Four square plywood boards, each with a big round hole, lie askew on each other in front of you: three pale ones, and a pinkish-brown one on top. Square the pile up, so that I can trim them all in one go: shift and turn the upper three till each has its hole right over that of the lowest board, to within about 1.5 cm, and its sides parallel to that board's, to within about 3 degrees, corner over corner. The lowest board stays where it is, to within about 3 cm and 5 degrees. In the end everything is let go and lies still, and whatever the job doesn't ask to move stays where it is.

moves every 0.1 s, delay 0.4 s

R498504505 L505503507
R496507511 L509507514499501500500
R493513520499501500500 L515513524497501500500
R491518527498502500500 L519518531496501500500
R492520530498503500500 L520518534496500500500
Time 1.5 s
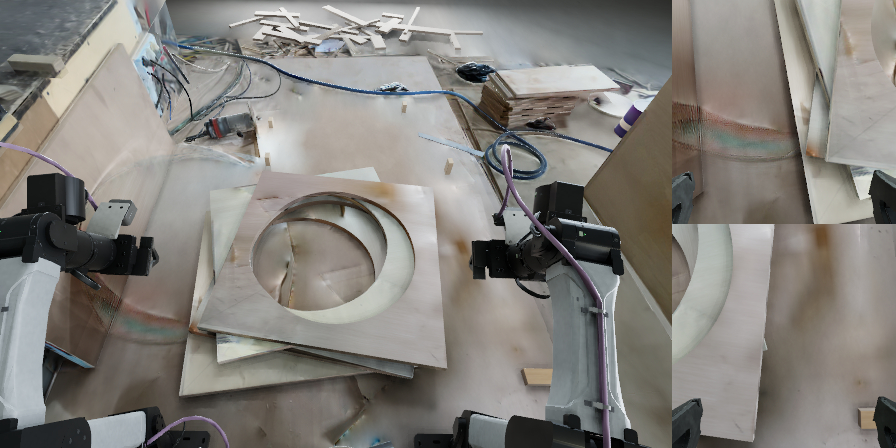C550 R582643348500589546600501498090 L406640349500587549600501498089

R493521531499504499500 L519516535
R494520531500504499500 L519513536499498501500
R493520531501504499500 L519512537500498501500
R493521531500504499500 L520513538500499501500
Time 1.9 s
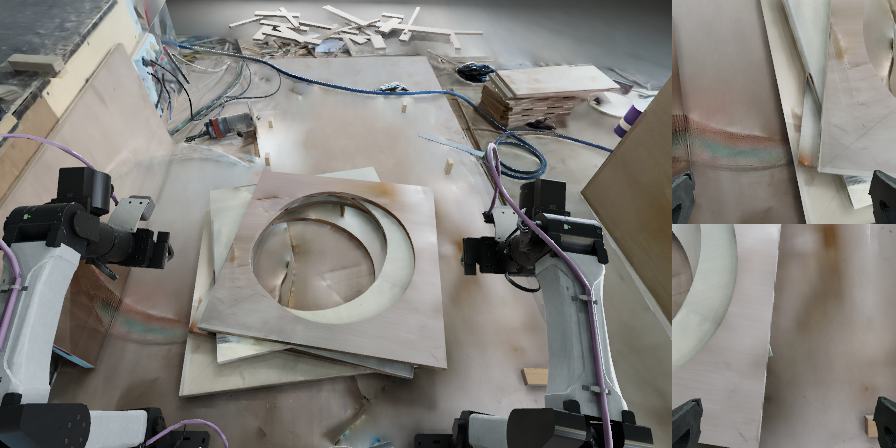C550 R578649355499590543600502499090 L413648358502590543600501493089

R493522530500504499500 L519516536499499500500
R493523530500504499500 L519516535499499500500
R493524528500503499500 L520517535499499500500
R493525528500503499500 L520519535499500501500
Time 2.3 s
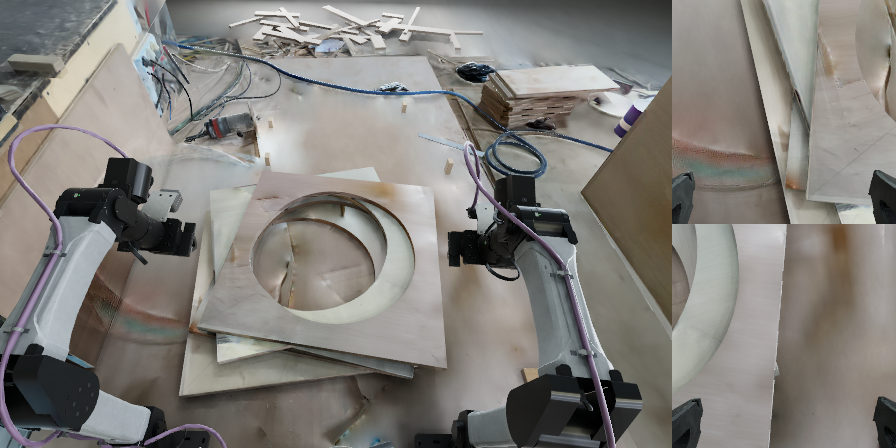C550 R575655362500591541600501497090 L419653368502592540600501492089

R493526527500503499500 L520520534498500501500
R493527527500503499500 L519522533498500501500
R493528526500503499500 L519524532498500500500
R493528525500503499500 L519525530498500500500
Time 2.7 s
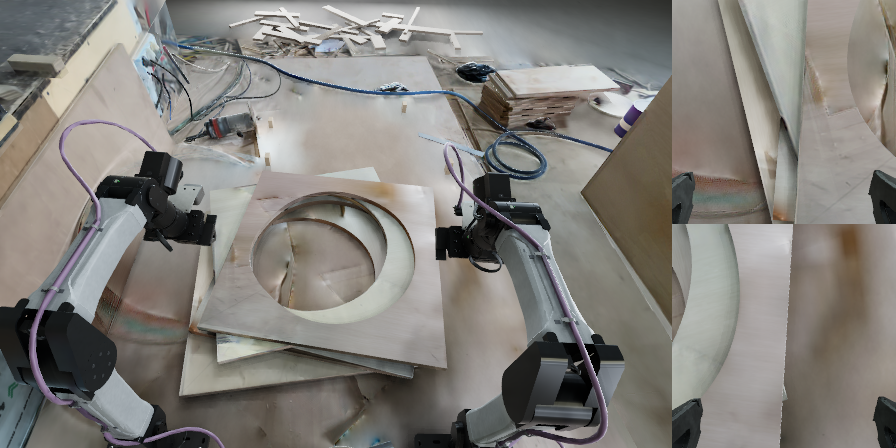C550 R573663370501592539600501495090 L425660379502593537600501491089

R494530524500503499500 L519527530497500501500
R494531523500503499500 L519528529497501501500
R494532522500503499500 L518530528497501501500
R494530520500503499500 L515530523497501501500
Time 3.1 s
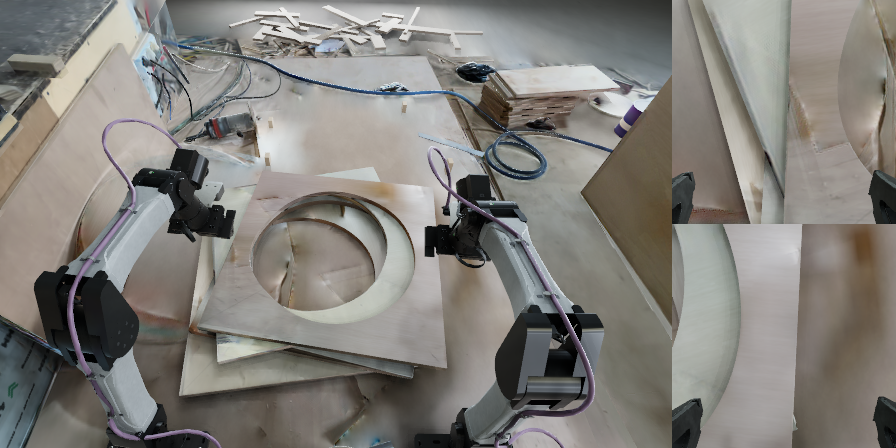C550 R570673377502593537600500493090 L432670390502594533599501490089

R495527517 L513527520
R496523514500502499500 L511523516498500501500
R497520511 L509518514
R497517510 L508515512498500500500
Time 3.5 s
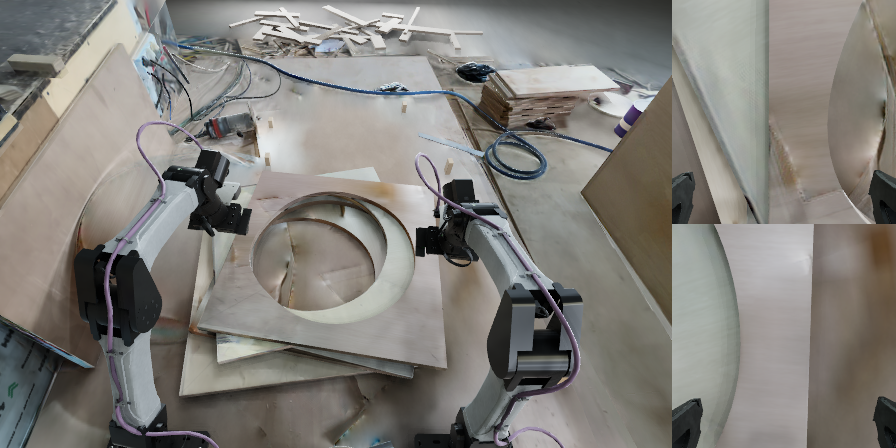C550 R568681382503593536600500491090 L436679398503595530599501488089

R498514507500502499500 L506512508
R498513506 L505511506
R498512504 L505511502
R498513503 L505511503
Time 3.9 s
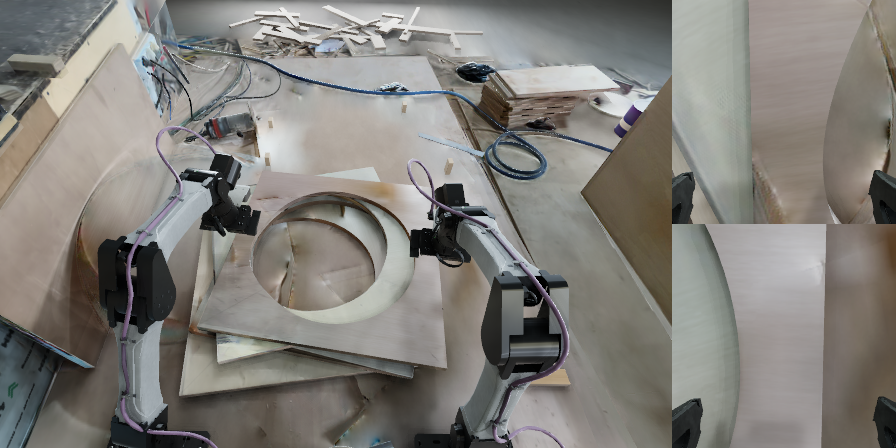C550 R567687386503593536600500490090 L439686403503596529599501487089

R498513503 L506512504498500500500
R498514503498501499500 L506513504
R499513503 L505512504
R499511502 L505509502
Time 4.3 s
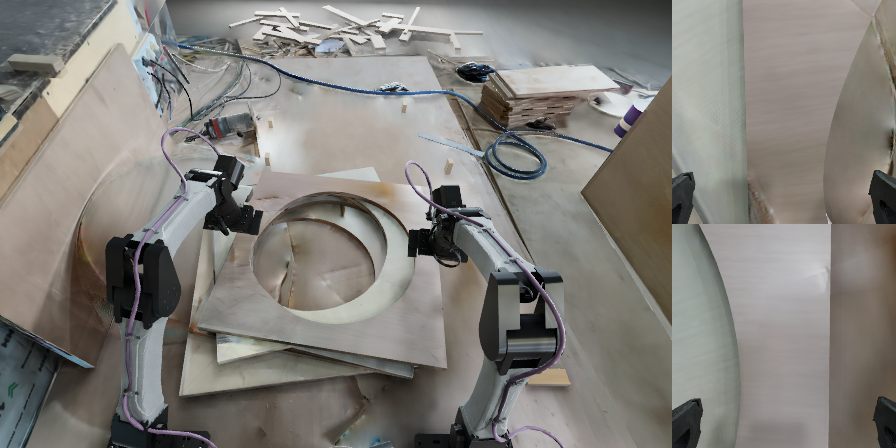C550 R566689387504593536599500489090 L440688404503596528599501487089

R499507502 L504505501
R499505502 L503503501
R499505501 L503503500
R499505501 L503504500
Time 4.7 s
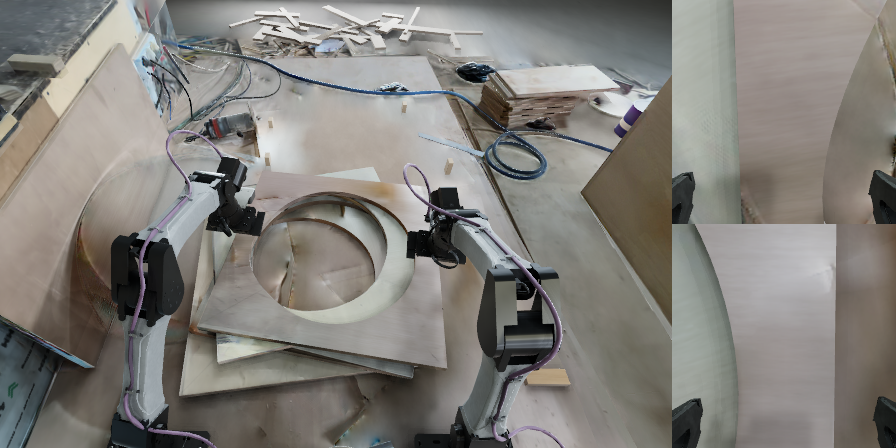C550 R566691387504594535599500489090 L440691405503596528599501487089

R499505501 L503504499
R499504501 L502504499
R499503500 L500502498
L499500498
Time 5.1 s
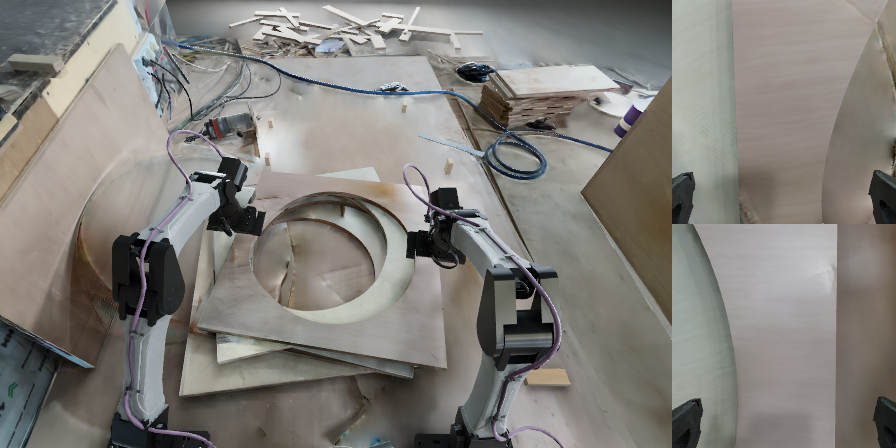C550 R566691388504594535599500489090 L441691406503596528599501487089

L499500498
hold
hold
hold
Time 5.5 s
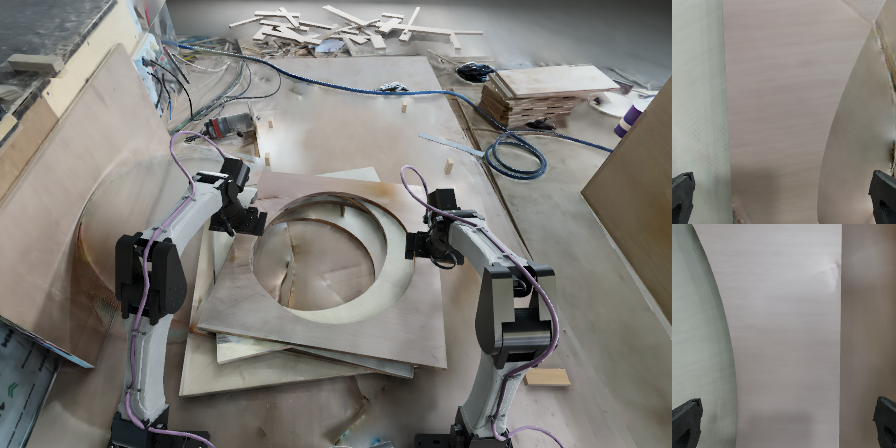C550 R566693388505594534599499488090 L441692406503596527599501487089

hold
hold
R499505500 L500505500499501500500
R498510500 L500509499
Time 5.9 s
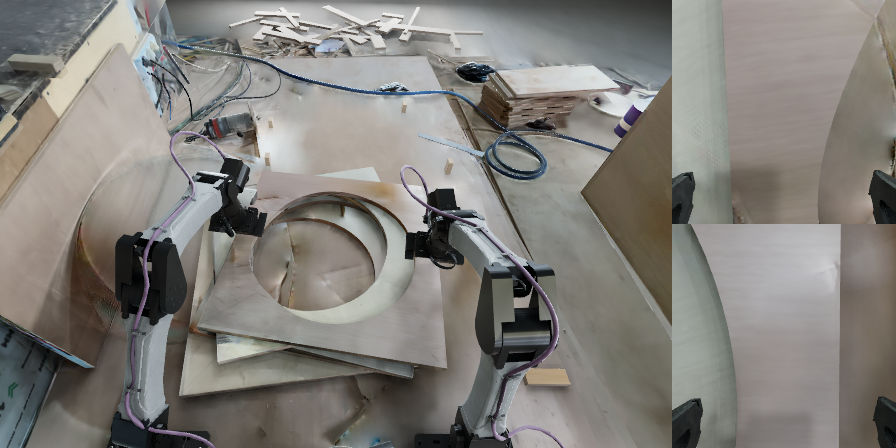C550 R566693388505594535599499488090 L441692405503596527599501487089

R498513499 L500512498
R498512499 L500512498
R499510500 L500514498
R500509501 L500513499
R501511500 L500514500
R501513499 L500515499
R501512499 L500514499
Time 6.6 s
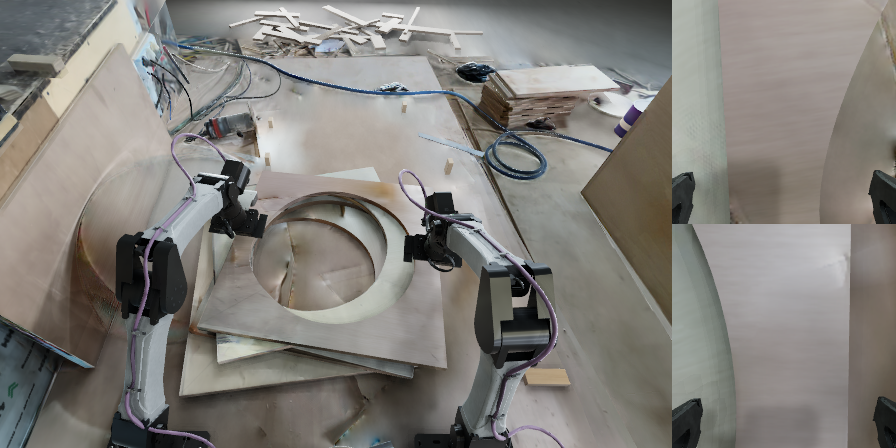C550 R565696388505594535599499489090 L441694405502597526599501487089

R501508500 L500511499
R500505500 L500508500
R501503500 L500507500
R501503499 L500507499
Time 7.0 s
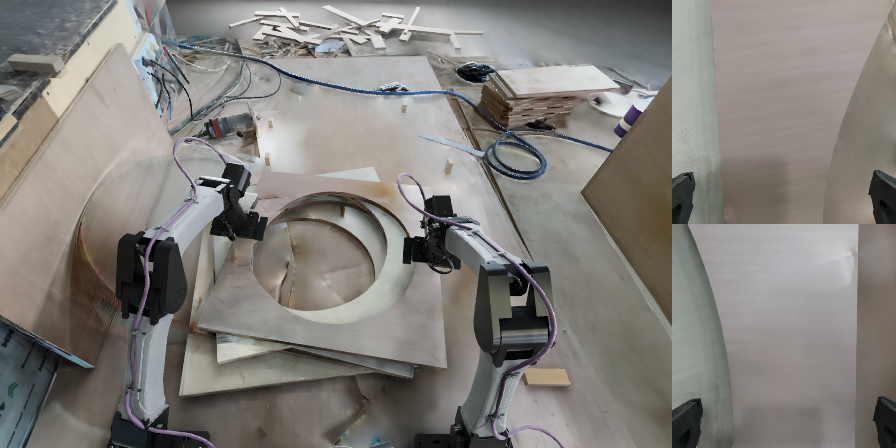C550 R565698388505594535599499488090 L441696405502597526599501487089

R501503498 L500507498
R501504498 L500507498
R501503498 L500506498
R501502499 L500504499
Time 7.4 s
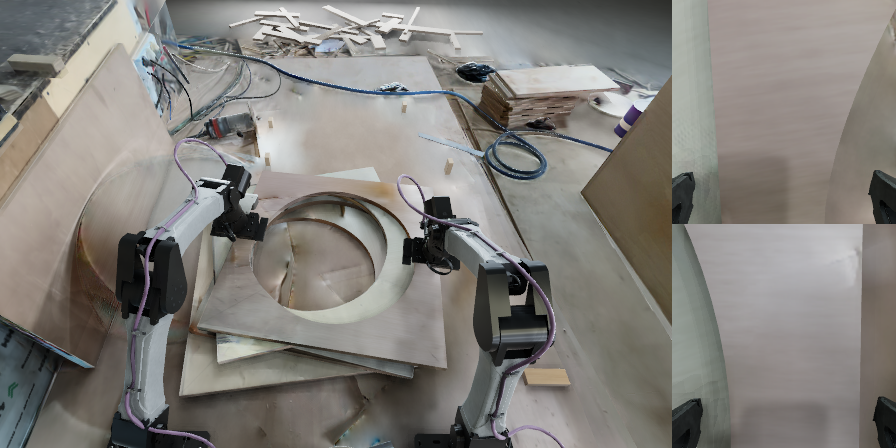C550 R565699388505593535599499488090 L441697405502596526599501487089

hold
hold
hold
R500500500500500499467 L499500500500500501460
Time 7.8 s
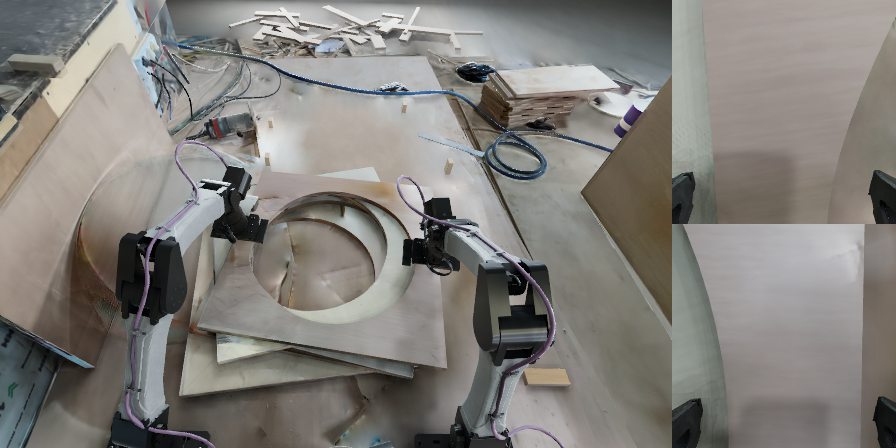C550 R565699388505594535599499488090 L441698405502597526599501487089

R500500500500500500467 L500499499500500500460
R500500500500500500482 L500499499500500500478
R500500500500500500489 L500499499500500500487
R497489510504499500489 L498487504504499499487
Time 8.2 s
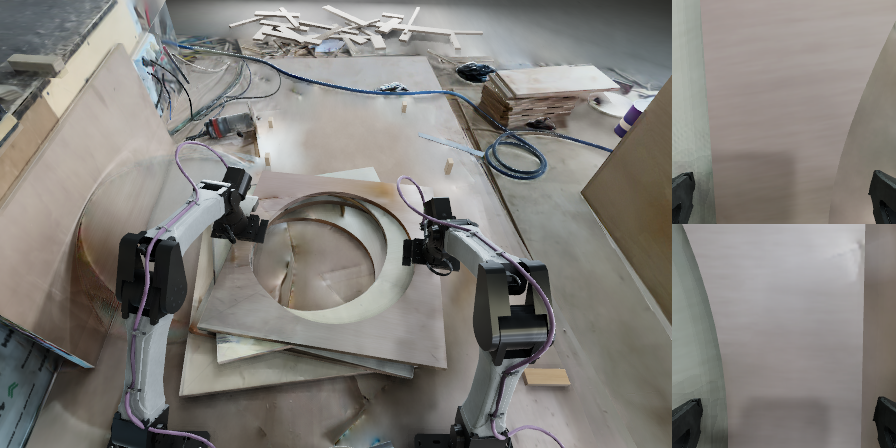C550 R565699388505594535599499488072 L441698405502597526599501487067

R494478520509497501489 L496476509508498499487
R491467529513496501490 L495465513512497498490
R489457538517495501490 L495453517516496497490
R483456549517491502490 L489455511515492497490
R476456559517487502490 L482457504514488497490
R478458554517488502490 L484456504514489498490
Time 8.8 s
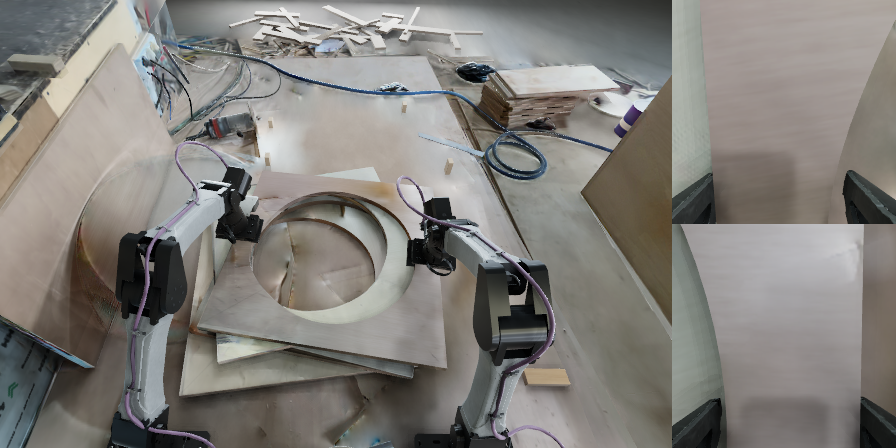C550 R565699388505594534599499488069 L441698405503596526599501487063

R474458555517486502490 L482458500513487498490
R472457556515485502490 L481460497512485498490
R476457552515487503490 L484460500512487498490
R471457553515486503490 L483461499512486498490
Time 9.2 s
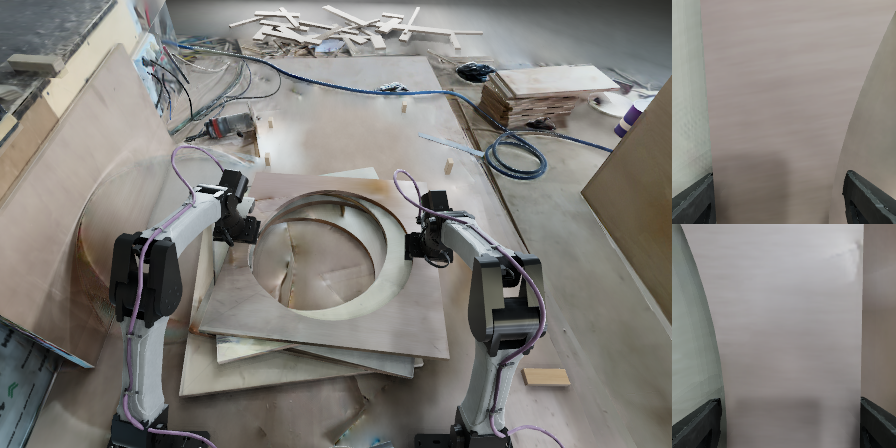C550 R563699395503594535600498496069 L437699403501596528600501494062

R469457551514485503490 L483463496512485498490
R472457546514487503490 L485463498512487498490
R469457545513486504490 L485464498511486498490
R468457544512486504490 L486465497511486498490
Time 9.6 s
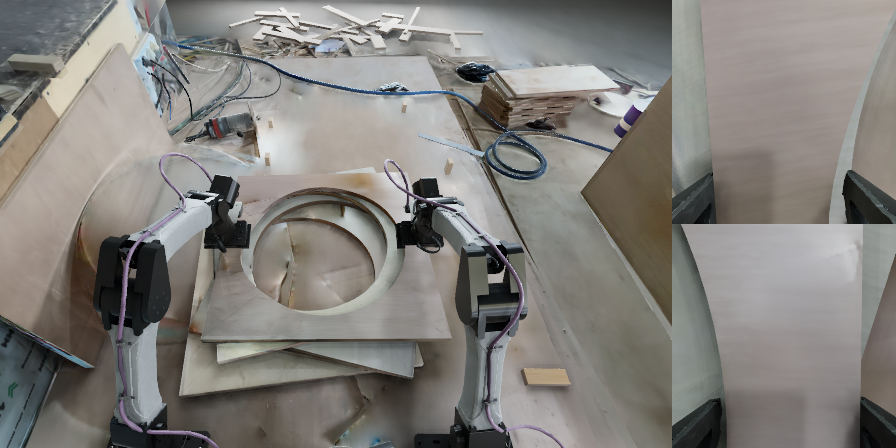C550 R557699406499594535600498509069 L432699398497596529600501506062

R469457543513487504490 L488465498511486498490
R471458534512489504490 L489466499511489499490
R480463519510493504490 L494471501508493499490
R485470513508495504490 L496476502506494499490
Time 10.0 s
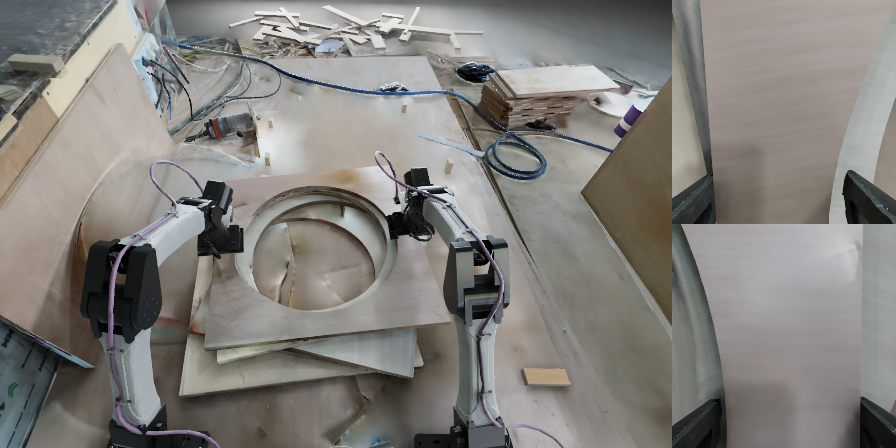C550 R553698415495593535598498519069 L429699394494595529599501516062

R490477506505497503490 L498483499503496499490
R492484504504497503490 L499489496501497499490
R494488502502498502490 L500494494500497499490
R495492500501498502490 L500498492498497499490
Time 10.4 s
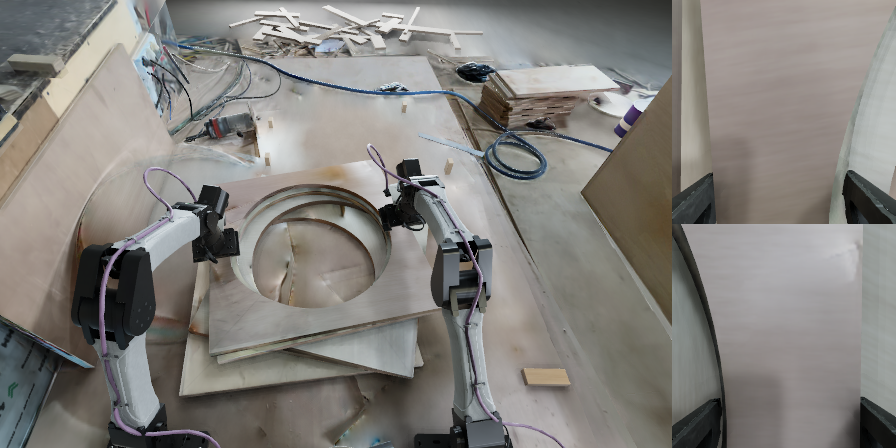C550 R549699420493593535597498525069 L426699391492595529597501522062

R496495499 L499501491497497499490
R497498498500498501490 L499503489497497499490
R497500497499498501490 L500505489496497499490
R498501497 L500506488496497499490
R498501497 L500506489496497499490
R498501497 L500506489496497499490
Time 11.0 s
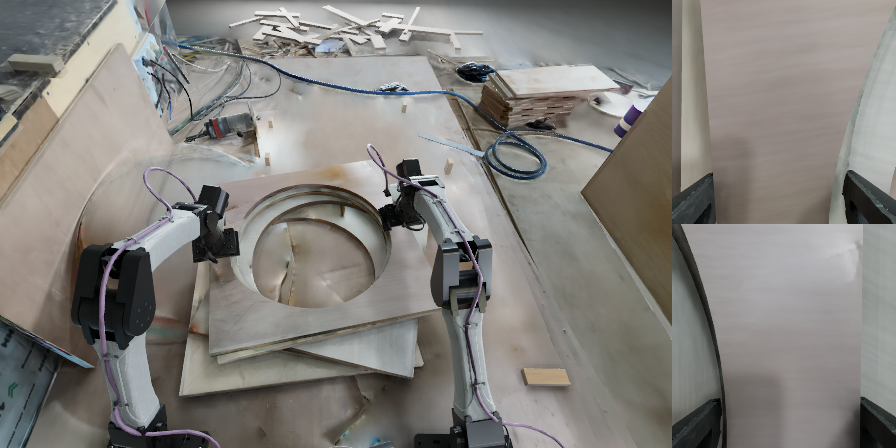C550 R549699420493593535597498525069 L426699391492595529597501522062

R495501498499499501522 L502506491496497499527
R492501499498499501522 L504506493496496500528
R491500499499499501516 L505505495496497500520
R492499500 L504501498498497500500
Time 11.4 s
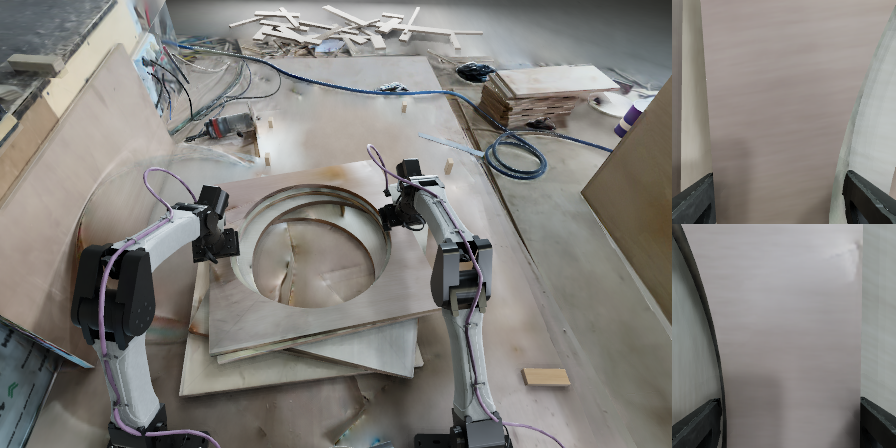C550 R549699420493593535597498525071 L427699391492595529597501523065

R493498499 L501497500
R495497500 L500494502
R496497500 L500494503
R496497500 L500493503
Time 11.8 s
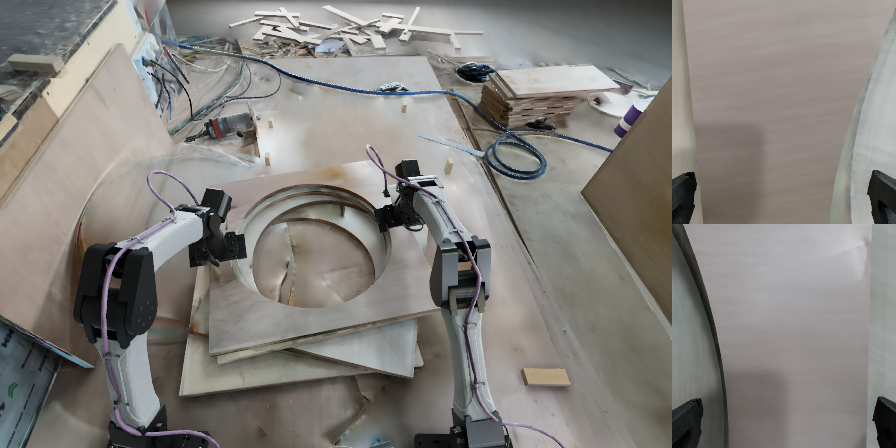C550 R548700420493594534597498526089 L428702389492597525597502523088

R497497500 L500494503
R497497500 L500495502
R498498501 L500498501
R498499501
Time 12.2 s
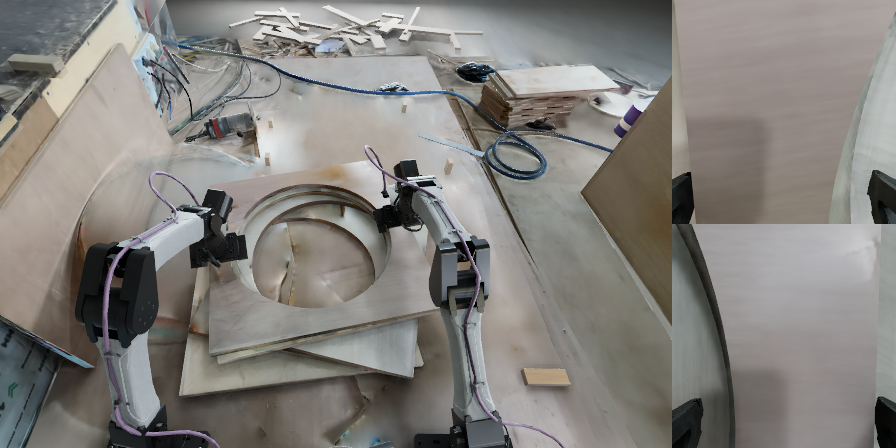C550 R547700419493594534597498526089 L428701389492597525597502525088

hold
hold
hold
hold
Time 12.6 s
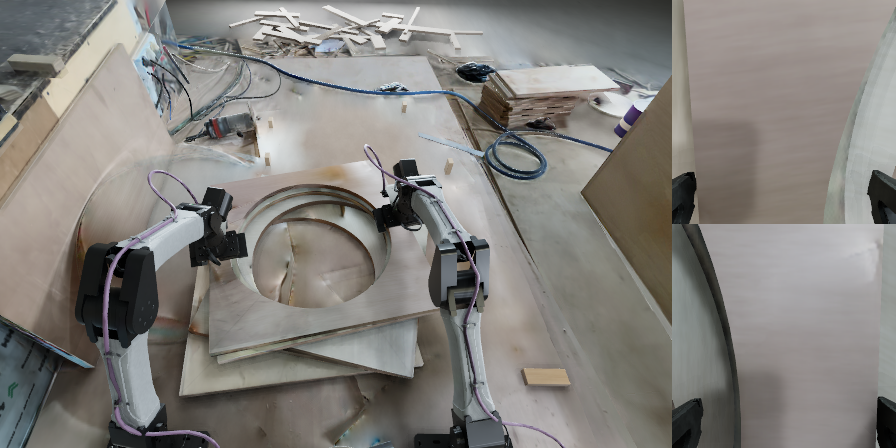C550 R547699420492594534597499526089 L428700389492596525597501526088

hold
hold
hold
R501504499 L501502501
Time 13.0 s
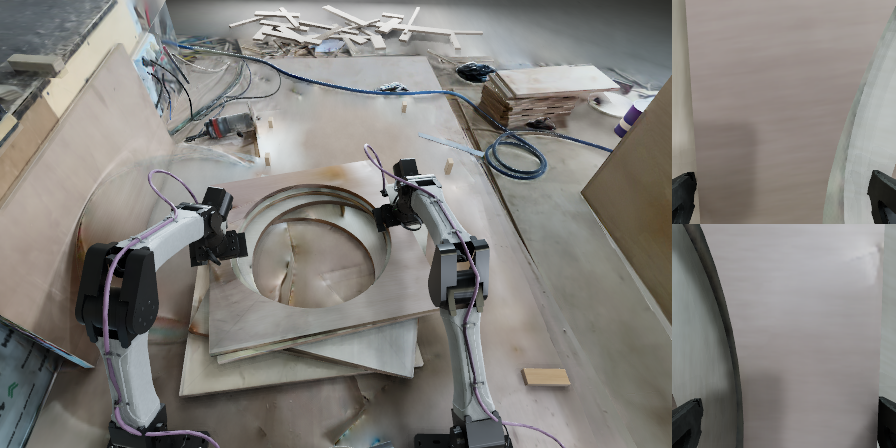C550 R547699420492594534597499526089 L428700389491596525597502526088

R502507498500501500500 L502503501500501500500
R503510497 L502505502
R503506498 L501505501
R502500502 L501506501
R502496505503501500500 L500506501
R502498504503501500500 L500506501
R502500502 L500507501
R502500502 L500507500
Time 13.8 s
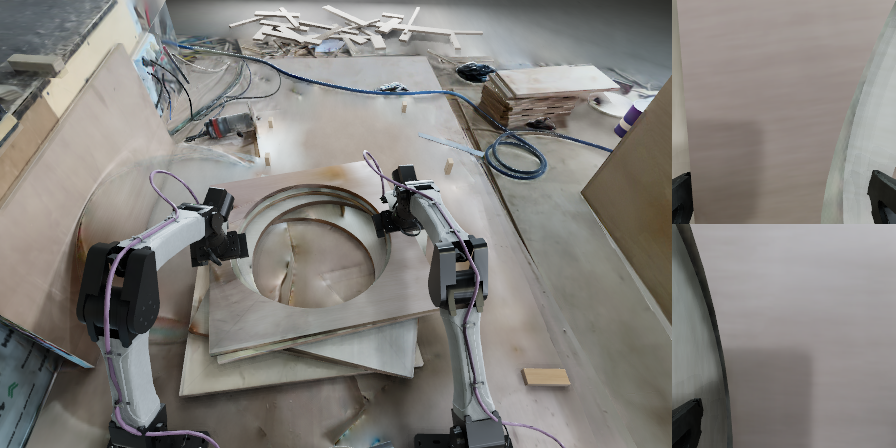C550 R547704418492595531597500526089 L428701389491597525597502526088

R502498501 L500507500
R502496501 L500506499
R502497501 L500506499
R502497500 L500506498
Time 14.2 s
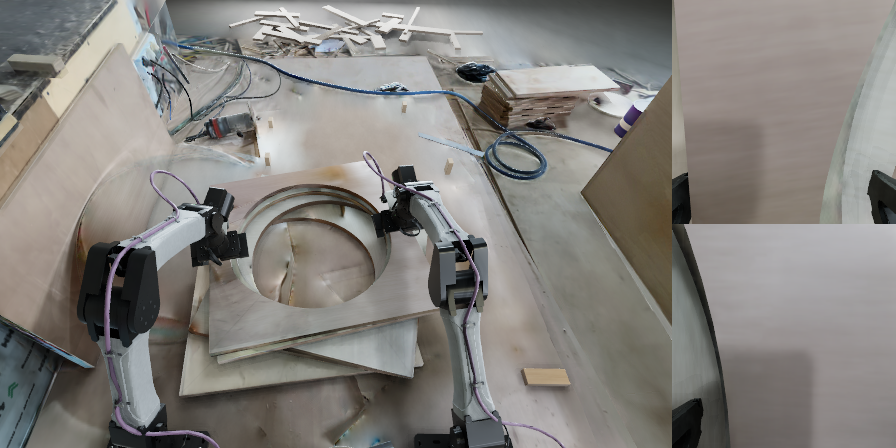C550 R547705419492594532597500525089 L428701390491596526597502526088

R502497500 L500504498
R502497500 L500504498
R502497500 L500502498
R502497500
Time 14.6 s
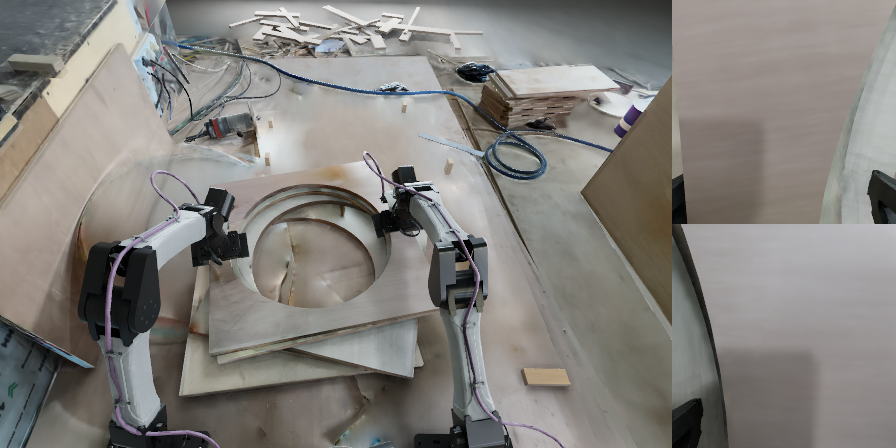C550 R547705419492594532597500525089 L428702390492596526597502526088

R502497500
R502497500
R502497500
R502497500
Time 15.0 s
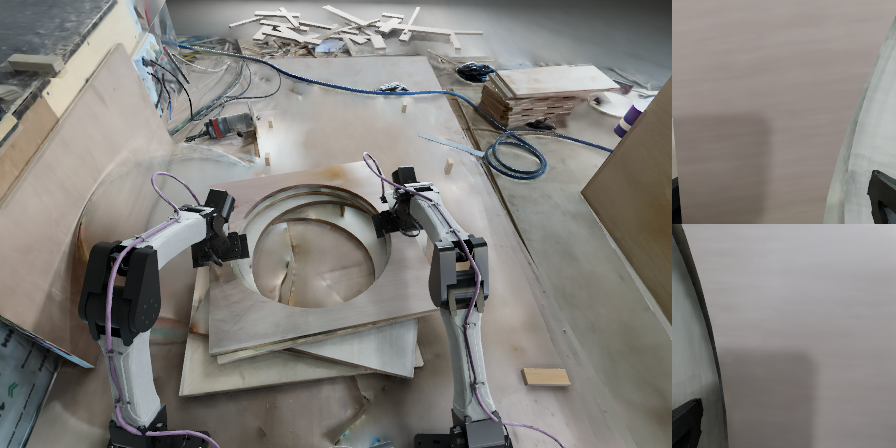C550 R547705419492594533597500525089 L428703390491596525597502526088

R502497500
R501497500
R500497500
R500497499
R500498499
R501498500
R500498500
R500498500
R500498500
R500498500
R500498500
R500498500
R501499500500500500477 L499500500500501500471
R501500501500500500477 L499500500500500500471
R499500501500499501487 L499500500500500500485
R499500501500499501488 L500500500500500500487
R496491503502499502488 L500494503502500499487
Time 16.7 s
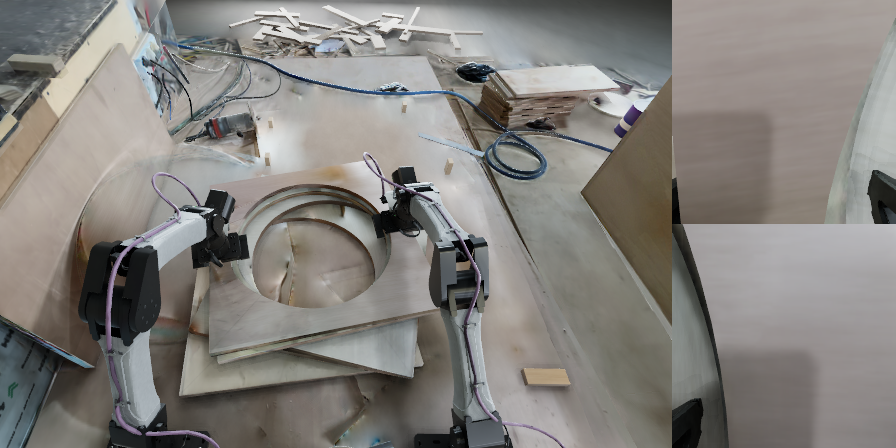C550 R548705419493594533597498525079 L428703390491596525597502525074

R494482505504499502488 L500488506504500499487
R495482505504499502490 L500488506504500499490
R495483505504499502490 L500488506504500499490
R495483505504499502490 L500488506504500499490
R495483505504499502490 L500488506504500499490
R495483505504499502490 L501489506504500499490
R495483505504499502490 L501489505504500499490
R495479504505499502490 L505481515508502498490
R494475502506500502490 L509473524512503497490
R494471501507500502490 L513466533516504496490
R493467500507500502490 L515458543521504495490
R498468492508504502490 L516457548521508495490
R503469486508507502490 L518457554521511495490
R508470477509511502490 L521456561520515496490
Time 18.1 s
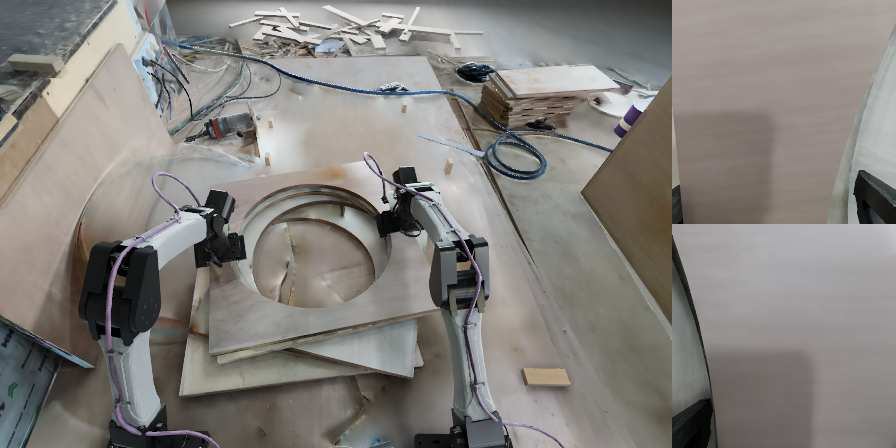C550 R548705418493594533597498524079 L428703390491596525597503525074

R505469488509508501490 L521458558520512495490
R507469489511509500490 L523458559521513494490
R506470488512510500490 L524457558520513494490
R504470494513507500490 L523456555520511494490
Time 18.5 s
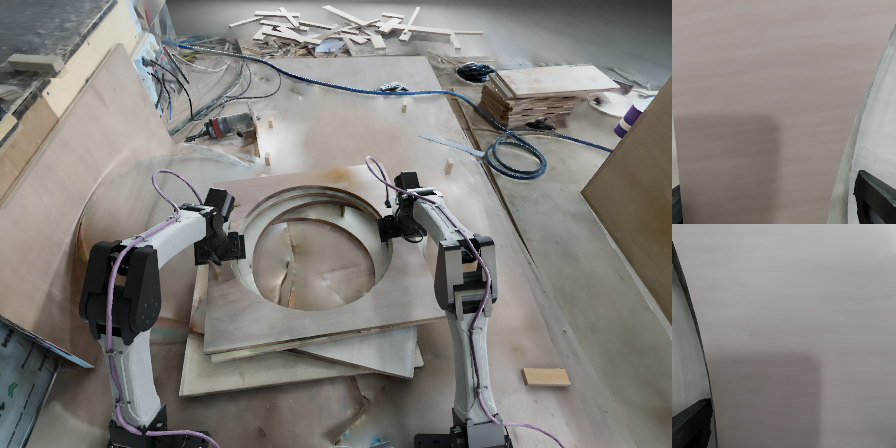C550 R551705409496595531599499514079 L429702393493596525599504515074

R506469492512509499490 L525457556520512494490
R506471491513509498490 L527456556520513494490
R504472497514507498490 L525455553520510494490
R506472493513509498490 L528456554520512493490
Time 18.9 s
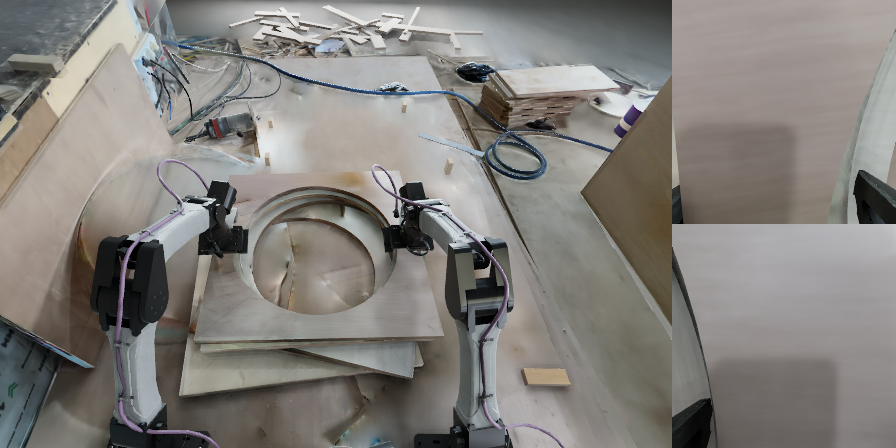C550 R554705401499595530600500503079 L431702399496596526600504504074

R506474493513509497490 L528456553520512493490
R504475500513506497490 L525455550520509493490
R505476498512507496490 L527455550520510493490
R503477504512505496490 L524455546519508493490
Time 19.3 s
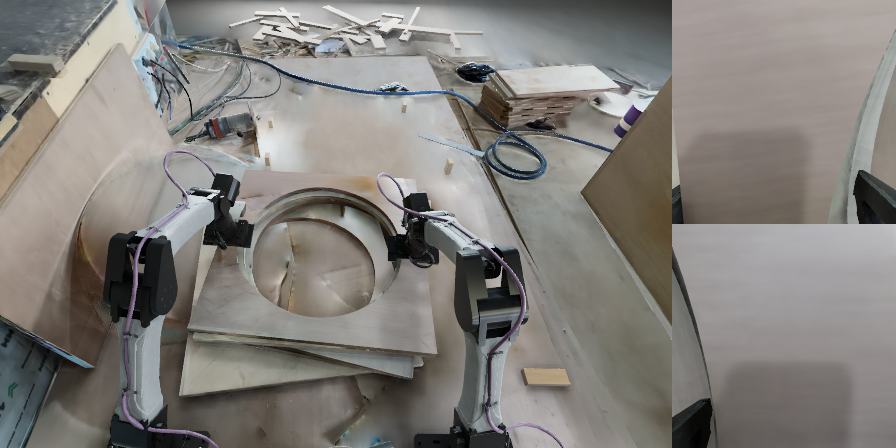C550 R556705393503595530600500492079 L433702403499597526600503493073

R503478504512505496490 L524454545519507493490
R503483505509502495490 L523457540519505492490
R503488505507500495490 L522459536519504492490
R503492507506499495490 L516470528515502493490
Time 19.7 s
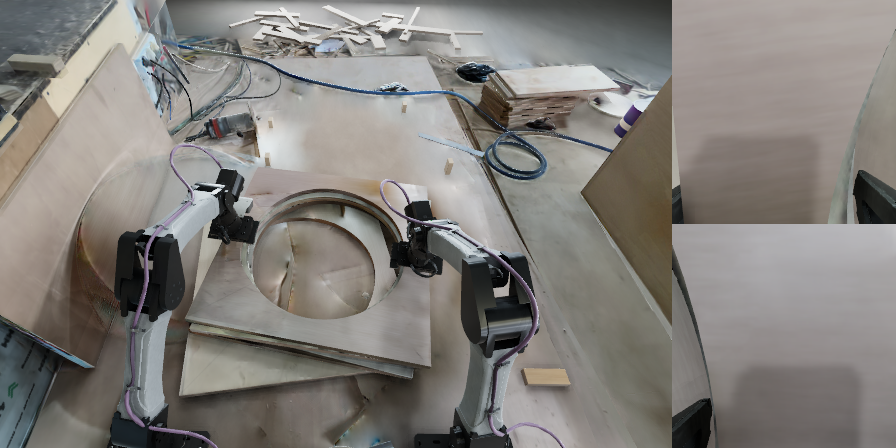C550 R557705385505595530598500482080 L436702409502597526598503483073

R503495508506499496490 L513478523511501495490
R503496507505499496490 L511483519509501495490
R503498507505499496490 L509489516507500496490
R503500507505499496490 L507493513505500497490
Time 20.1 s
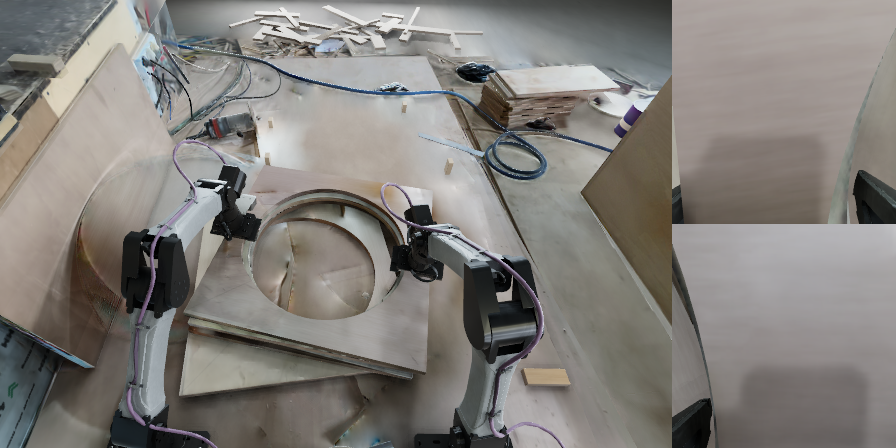C550 R557705384506595530598500480080 L437702410502597526598503481073

R504501507504499496490 L506497510504500497490
R504502507504499496490 L505499509503500498490
R504503507504499497490 L504502507502500498490
R504504507504499497490 L503504506501500499490
R504504507504499497490 L502506504500499499490
R504505506503499497490 L502507504
R503505508502500497514 L504507504500499499517
R502505510500500497511 L507507505500498498517
R503505510500500497509 L506507505500498498513
R503509505499500497500 L506508503
R504518497496500497500 L505512500
R504520496495500497500 L504512499497498499500
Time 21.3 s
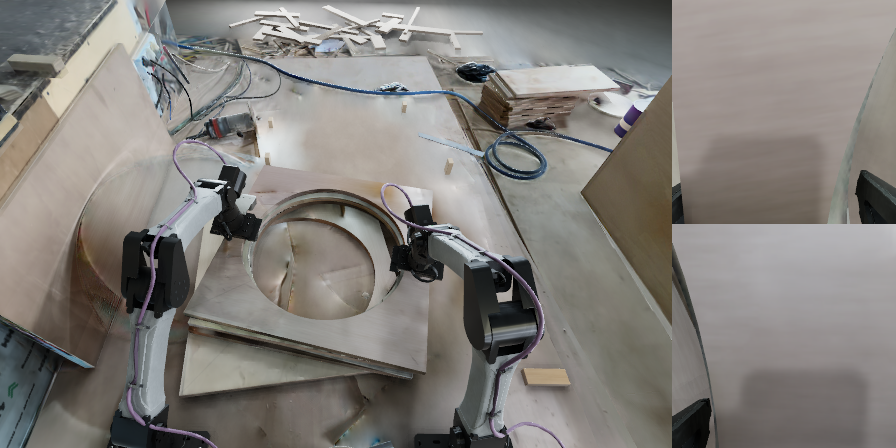C550 R557702386506594533598501480089 L437701411502596527598503481088

R504520496495500497500 L504512499497498499500
R504520496495500497500 L504512499497498499500
R504519496496500497500 L504514498497499500500
R504518496496500497500 L502516496496499500500
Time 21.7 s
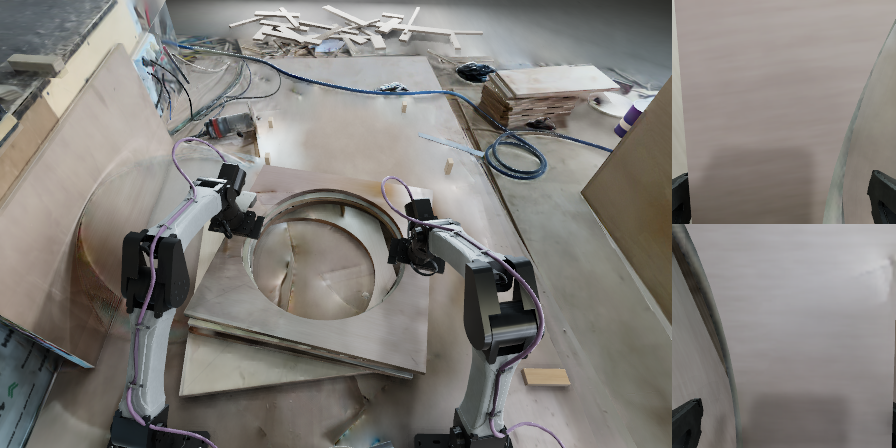C550 R557701388506594534598501480089 L437700411503596528598503481088

R503515497497500498500 L501515496496500501500
R502510497 L499510497
R501505498 L498503498
R501502499 L499499499
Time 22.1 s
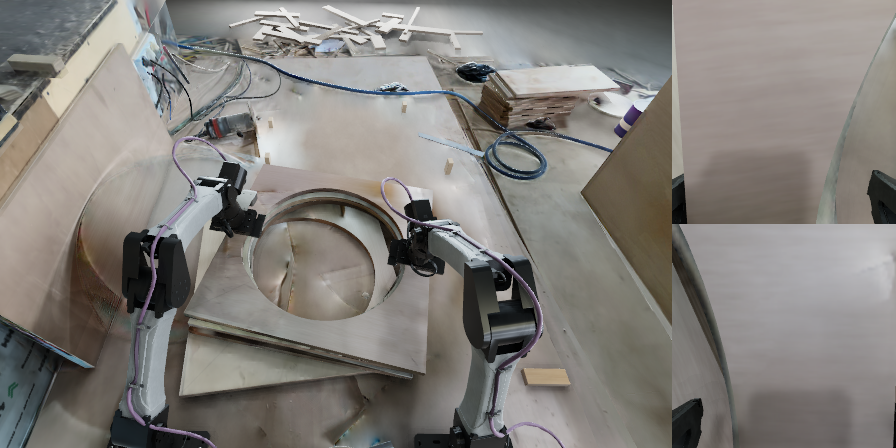C550 R557703387507594532598500480089 L439701412503596528598502482088

L499498500
L499498500
L499497500
L499498500
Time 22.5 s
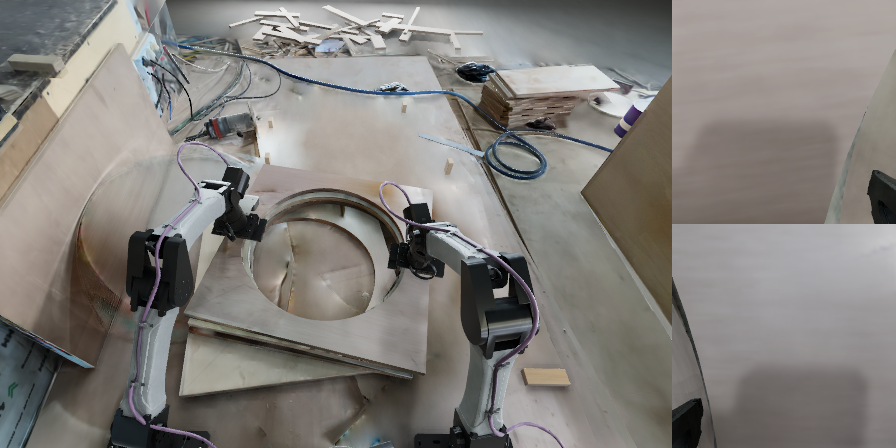C550 R558705387508595531598498480089 L439704411503597526598502482088

L499498501
L499498501
L500498501
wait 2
R499502499 L500503501
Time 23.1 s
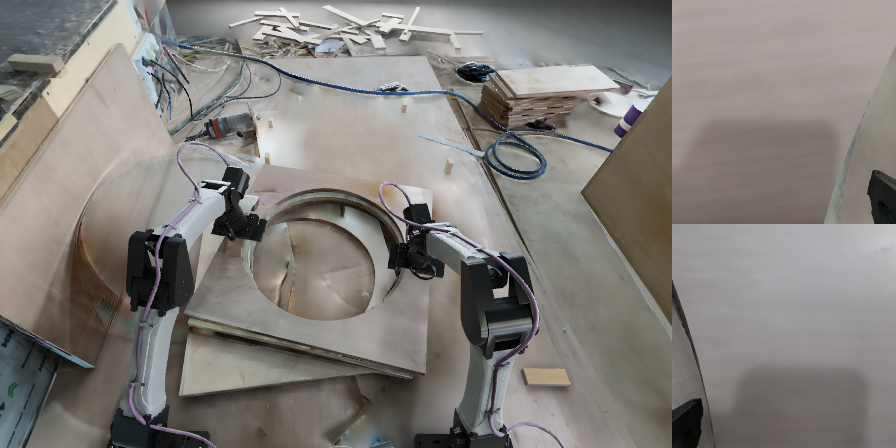C550 R558706387508595531598498480089 L439704411503597525598502482088

R498504498 L499505501
R498505498 L499508501
R498506500 L499511501
R498505501 L499514501
R498506502 L499516499
R498505501 L499515498
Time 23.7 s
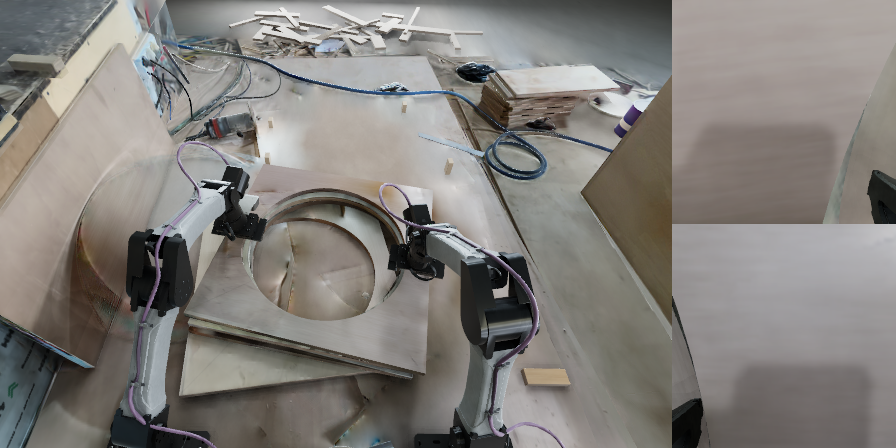C550 R558707386508595530598498480089 L439704411503596526598502482088

R498504501 L499514498
R498502501 L499512498
R498501501 L499510499
R498502501 L499511498
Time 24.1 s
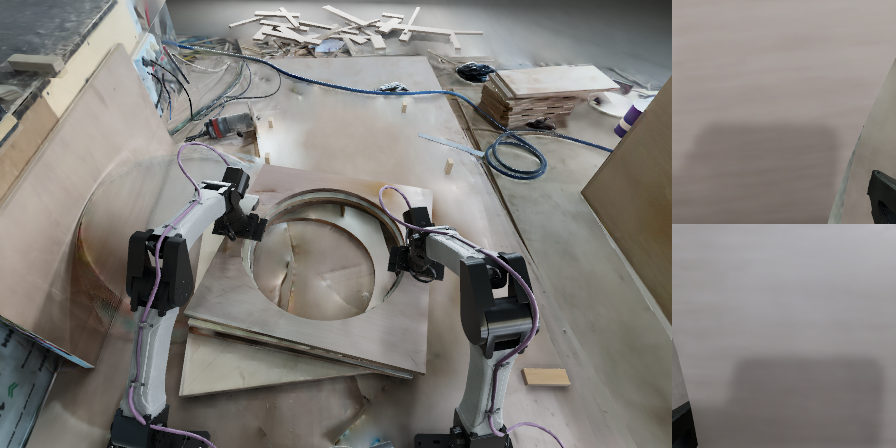C550 R558708386508595530598498480089 L439705412503596527598502482088

R498502501 L499511498
R498501500 L499510498
L499508498
R499498501 L499505499
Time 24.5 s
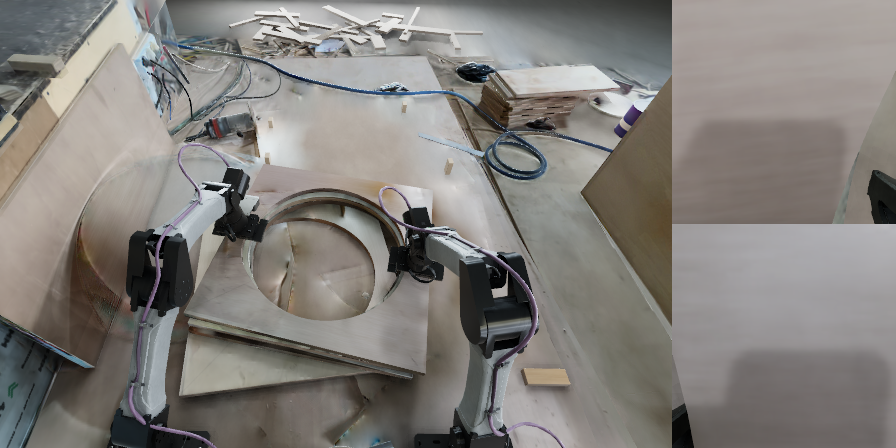C550 R558708386508595531598498480089 L439705412503596527598502482088

L499502499
hold
hold
hold
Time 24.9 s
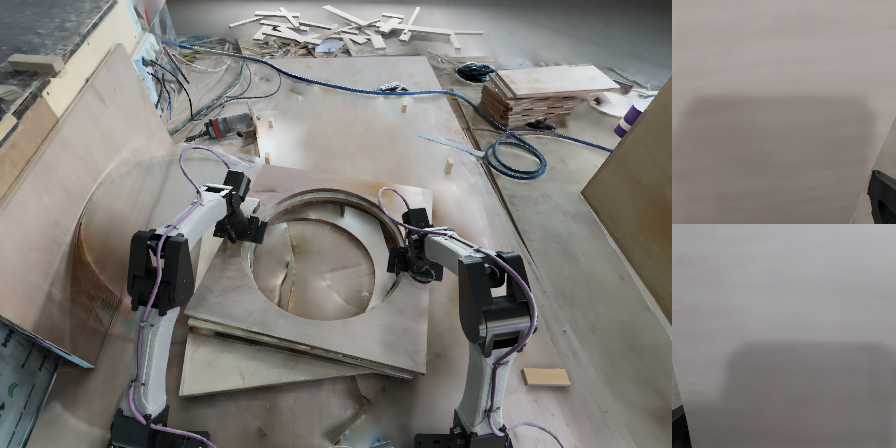C550 R557709386508595530598498481089 L439708411503597526598502482088

R500499500500501500479 L500499500500500500478
R501499500500500500479 L500500500500500500478
R501499500500500500488 L502499500500500499488
R501499500500499500489 L501499500500500499489
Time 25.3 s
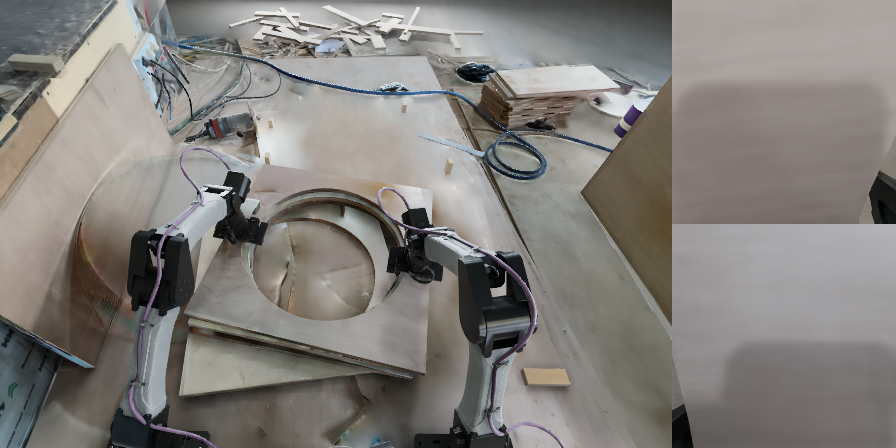C550 R557709386508595530598498480085 L438708411503597526598502482083

R500487509505500500489 L503484508505500498489
R500474518510500500490 L505467515510500497490
R500475518510500500490 L505468515510500497490
R500475518510500500490 L505469515510500497490
